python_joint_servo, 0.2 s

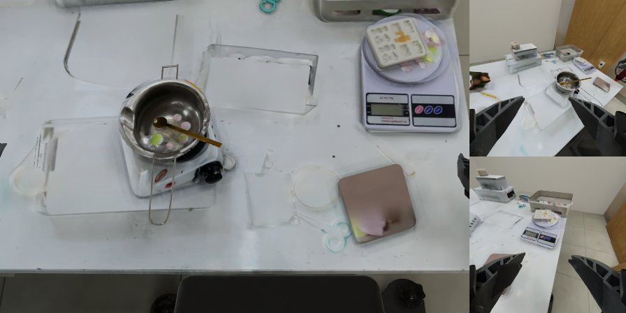R joints -118 -78 125 -134 -1 49 49, 357 -303 127, 78 24 -58, 28 -96 -1, 79. L joints 146 -40 -162 -121 -50 45 -55, 324 371 271, 67 -48 -57, -53 -85 9, 79. Camera -4 0 943, 41 6 -91, 2 -100 -6
right.servo_j([-2.057, -1.363, 2.177, -2.333, -0.010, 0.858, 0.863])
right.gripper.move(0.079)
left.servo_j([2.543, -0.693, -2.820, -2.105, -0.867, 0.779, -0.964])
left.gripper.move(0.079)

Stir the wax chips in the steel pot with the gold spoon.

left.servo_j([2.602, -0.465, -2.747, -2.011, -1.065, 0.775, -0.812])
